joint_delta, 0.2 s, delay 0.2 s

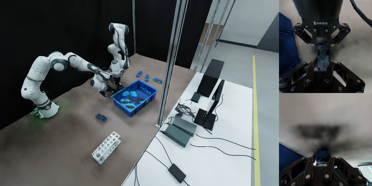R joints 62 43 3 -101 136 171 32, 327 105 25, 18 67 -72, -97 25 0, 49. L joints -15 20 -32 -136 24 151 38, 336 150 58, 0 1 -100, -97 24 0, 44. Camera 1220 -664 1020, -43 61 -67, 82 58 0

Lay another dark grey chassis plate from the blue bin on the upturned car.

R500500500500500500500460 L501512500509504498499460
